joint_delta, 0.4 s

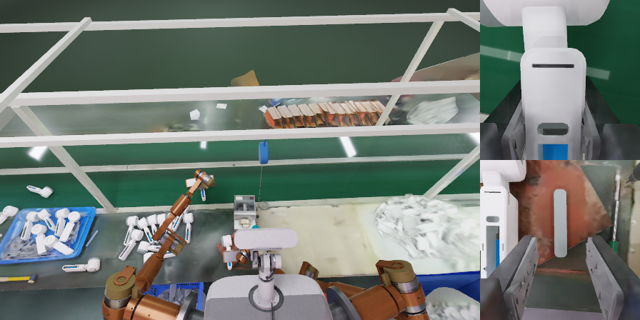R joints 163 -116 -123 -89 -16 116 45, 282 66 125, 38 3 -92, 8 -100 0, 25. L joints 0 83 -62 -61 -15 94 -48, 689 284 99, 32 7 -94, 19 -98 -1, 18. Camera -113 63 1297, 65 -1 -76, -3 -100 -1

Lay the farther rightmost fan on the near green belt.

R500500500500500500500499 L470514509658490373533488
